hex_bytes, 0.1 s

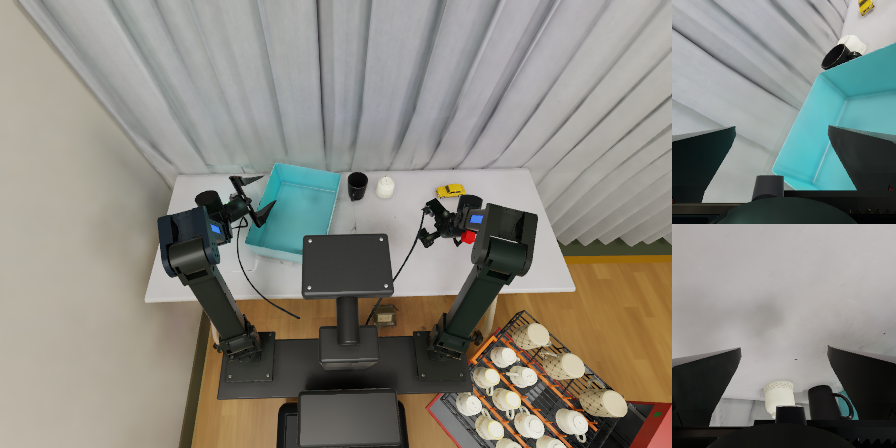R 310 923 458, -32 88 35, -85 -11 -51, 80. L -210 788 533, 71 16 69, 34 78 -53, 84. Camera 993, 0 88 47, 100 0 0

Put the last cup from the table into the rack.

75480284A7FB8017E00BA800800800800800800000
